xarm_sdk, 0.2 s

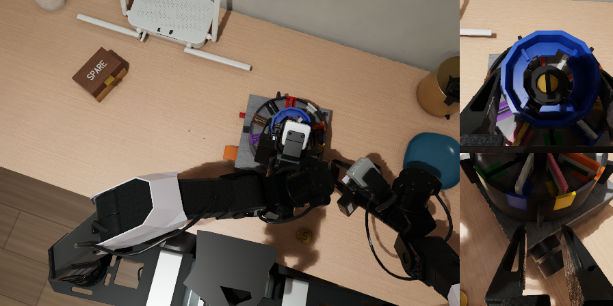R 289 -149 115, 46 74 -49, 85 -53 1, 29. L 339 -47 168, 88 -3 -46, -4 -100 -1, 79. Camera 99 21 929, 22 5 -98, 21 -98 0
right.set_servo_cartesian([288.7, -148.6, 114.8, 178.3, -60.6, 59.7])
right.set_gripper_position(265)
left.set_servo_cartesian([339.2, -46.6, 168.1, -179.2, -62.3, -2.8])
left.set_gripper_position(715)

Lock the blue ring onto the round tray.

right.set_servo_cartesian([288.8, -148.5, 112.4, 179.1, -60.5, 59.2])
right.set_gripper_position(255)
left.set_servo_cartesian([339.2, -46.6, 168.0, -179.1, -62.3, -2.9])
left.set_gripper_position(344)
